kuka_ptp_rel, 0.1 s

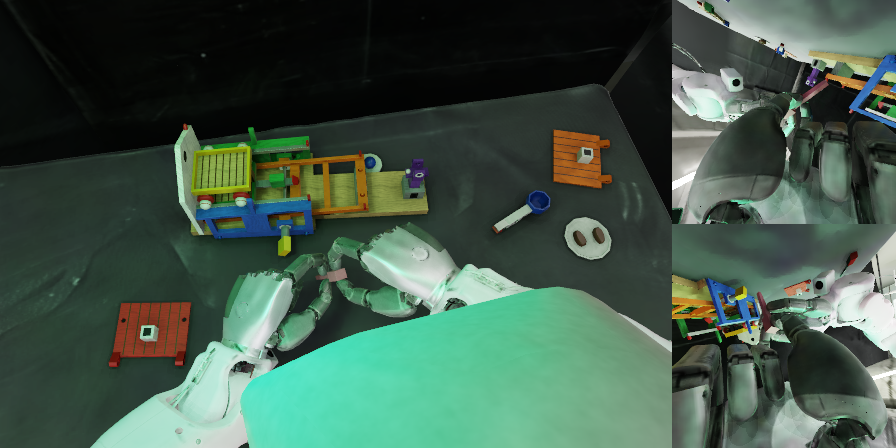R joints 33 -47 24 111 -123 -14 -18, 384 18 129, 25 64 -73, -92 -8 -38, 12, tips -42 -84 195, -41 -103 195, -25 -78 97, -5 -81 92, 14 -86 82. L joints 29 -45 17 97 -108 -48 -4, 393 30 106, 39 -80 -46, 89 20 41, 3, tips -40 88 190, -41 99 190, -27 76 99, -5 78 94, 13 84 84. Camera 159 60 799, 41 -7 -91, -17 -98 0

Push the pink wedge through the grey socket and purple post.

R: GRIP(0.0)
L: GRIP(7.8)
L: SET_thumb({thumb_x -1.8, thumb_y -2.9, thumb_z 1.8})
L: SET_index({index_x -0.5, index_y 1.6, index_z 0.9})
